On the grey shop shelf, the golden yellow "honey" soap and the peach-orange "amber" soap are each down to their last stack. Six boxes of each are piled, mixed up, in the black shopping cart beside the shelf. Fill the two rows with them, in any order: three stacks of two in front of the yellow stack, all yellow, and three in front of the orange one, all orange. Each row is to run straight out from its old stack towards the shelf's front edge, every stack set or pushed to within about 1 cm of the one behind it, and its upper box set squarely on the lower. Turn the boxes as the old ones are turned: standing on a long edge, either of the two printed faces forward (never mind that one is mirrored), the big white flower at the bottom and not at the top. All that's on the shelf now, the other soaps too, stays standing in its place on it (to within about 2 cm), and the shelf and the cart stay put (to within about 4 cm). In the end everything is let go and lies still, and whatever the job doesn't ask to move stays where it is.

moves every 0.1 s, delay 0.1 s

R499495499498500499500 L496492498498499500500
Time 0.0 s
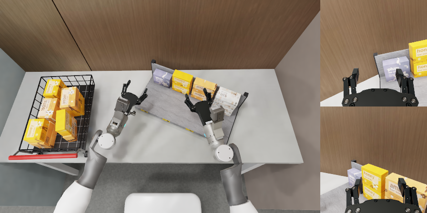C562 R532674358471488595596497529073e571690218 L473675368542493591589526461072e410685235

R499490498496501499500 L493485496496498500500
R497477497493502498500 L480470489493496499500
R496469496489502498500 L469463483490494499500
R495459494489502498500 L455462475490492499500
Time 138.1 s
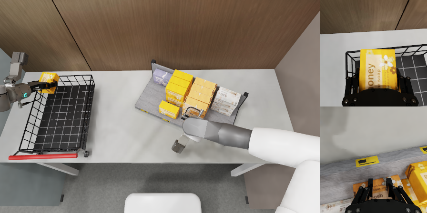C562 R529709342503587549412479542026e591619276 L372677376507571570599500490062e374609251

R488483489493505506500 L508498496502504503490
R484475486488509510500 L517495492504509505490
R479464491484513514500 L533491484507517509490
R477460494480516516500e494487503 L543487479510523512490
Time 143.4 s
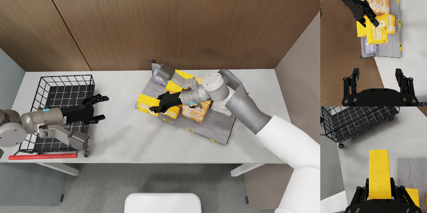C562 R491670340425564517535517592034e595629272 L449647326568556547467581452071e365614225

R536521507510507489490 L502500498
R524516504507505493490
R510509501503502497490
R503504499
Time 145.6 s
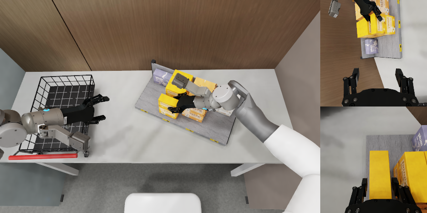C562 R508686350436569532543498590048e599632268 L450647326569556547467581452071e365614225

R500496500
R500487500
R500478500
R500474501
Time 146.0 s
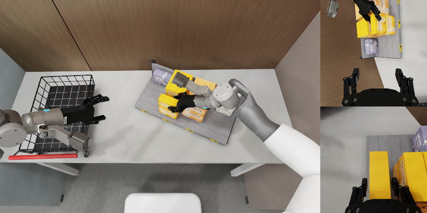C562 R508683350436570532543499590048e600631268 L450647326569556547467581452071e365614225

R500476501
R500485500
R500493500
hold
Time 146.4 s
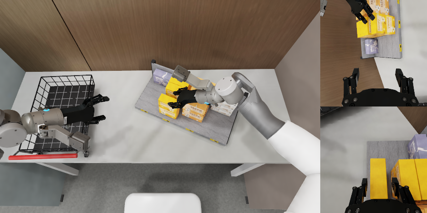C562 R507676350436570532543498590048e600628268 L450647326569556547467581452071e365614225

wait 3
R498499496501497497500
R496499492503493494500
R491499483507486487500
R487500476510482481500
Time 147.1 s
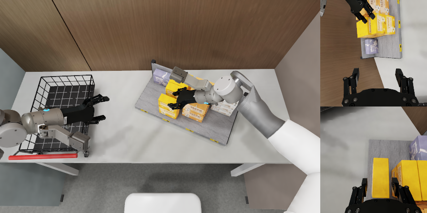C562 R507675348439573530537493593048e599626269 L450647326569556547467581452071e365614225

R482502473511479479477
R482506473512477478477
R485514477512477477484
R486520481512477477500
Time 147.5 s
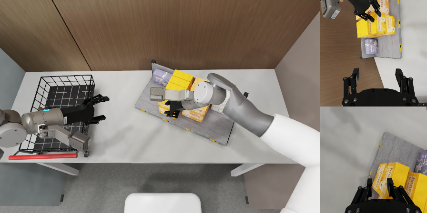C562 R501677339455585527503471596028e593616274 L450647326569556547467581452071e365614225

R490527489512478477500
R493531494511478477500
R498533500511478477500
R501534505512477477500e467493513
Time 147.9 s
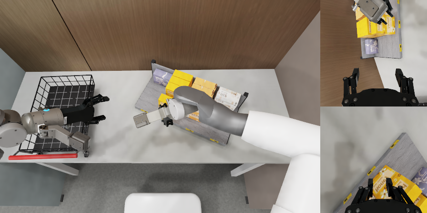C562 R497687335475592530462462584026e582609280 L450647326569556547467581452071e365614225

R504534508512478477500e467496511
R504534508511478477500
R506531510510479478500
R507529513510481479500
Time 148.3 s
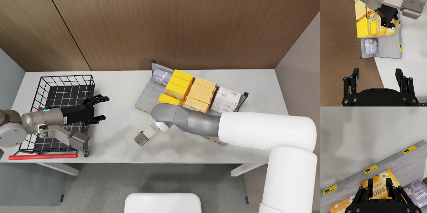C562 R497700338493591541427468560026e569606285 L450647326569556547467581452071e365614225

R509523515508486485500
R509518514505491490500
R508510514502496495500
R505506512
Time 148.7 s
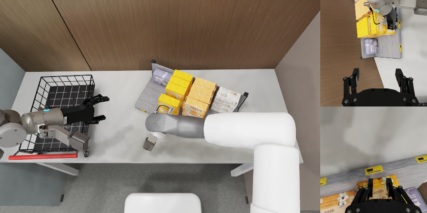C562 R501707344503588548412479543026e560607286 L450647326569556547467581452071e365614225

R505502511e506509501
R505502509e506509501
R504501508
R504500509
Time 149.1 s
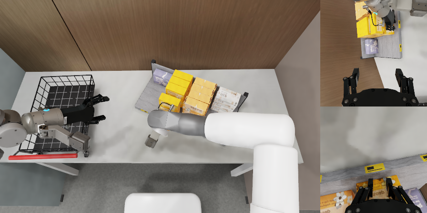C562 R503709348503588548412480542026e561609287 L450647326569556547467581452071e365614225

R504500510
R504500510
R504500509
R504501509
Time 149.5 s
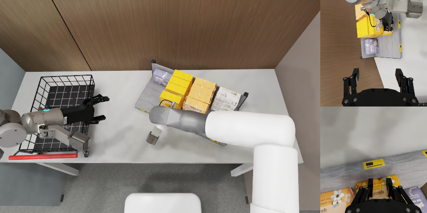C562 R504708351503588548412480542026e561609287 L450647326569556547467581452071e365614225

R504501508
R504501507
R501499501e504504500
R499496497e505503500
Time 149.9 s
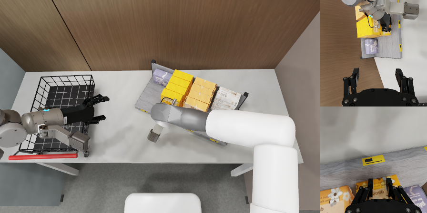C562 R505708353503587548412480542026e562609287 L450647326569556547467581452071e365614225

R495482490
R492468486
R492448488
R493437490
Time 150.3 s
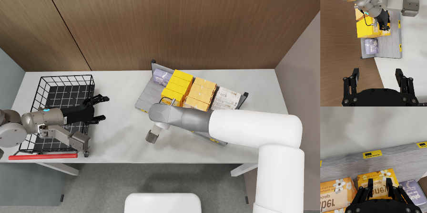C562 R504699349504588548412480543026e564606285 L450647326569556547467581452071e365614225

R494440494
R495450495
R497471497501500500540
R498485499501500500540
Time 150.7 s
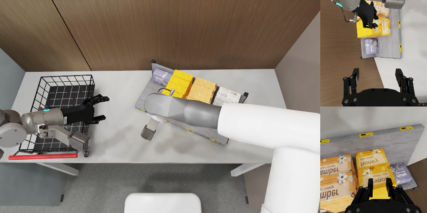C562 R502678346503587549412480543031e566595282 L450647326569556547467581452071e365614225

R499497499500499500535
R499499500500499500516
R500500500500500500506
hold
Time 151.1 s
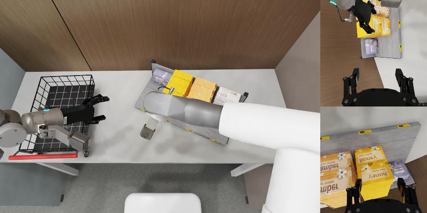C562 R502676346503587549412480542071e567593281 L450647326569556547467581452071e365614225

hold
hold
hold
hold
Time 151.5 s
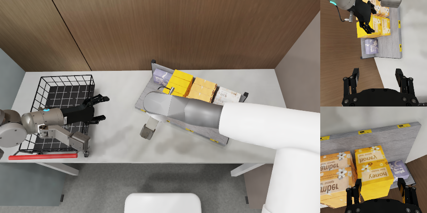C562 R502676346503587549412480543071e567593281 L450647326569556547467581452071e365614225

hold
hold
hold
hold
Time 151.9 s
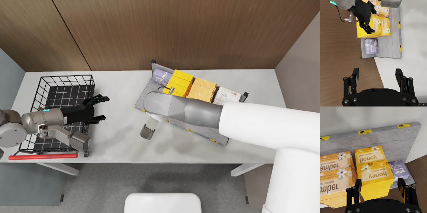C562 R502676346503587549412480543071e567593281 L450647326569556547467581452071e365614225

hold
hold
hold
hold
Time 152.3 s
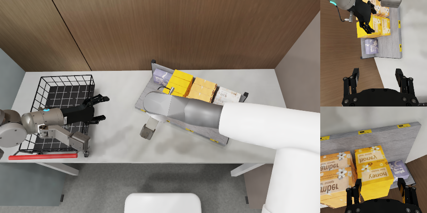C562 R502676346503587549412480542071e567593281 L450647326569556547467581452071e365614225

done
